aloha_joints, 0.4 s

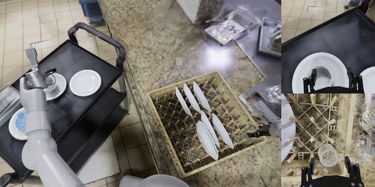R joints 119 71 -128 -81 47 48 49, 485 -454 151, 30 7 -95, 62 -77 14, 66. L joints -71 55 47 -34 -71 47 13, 582 725 189, 59 44 -68, 60 -80 1, 69. Camera 92 61 1041, 48 10 -87, 21 -98 0
[-1.242, 0.960, 0.829, -0.587, -1.238, 0.819, 0.224, 0.98, 2.083, 1.241, -2.230, -1.411, 0.815, 0.841, 0.861, 0.94]

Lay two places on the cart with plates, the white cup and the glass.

[-1.242, 0.960, 0.829, -0.587, -1.238, 0.819, 0.224, 1.00, 2.042, 1.243, -2.231, -1.398, 0.838, 0.805, 0.825, 0.94]
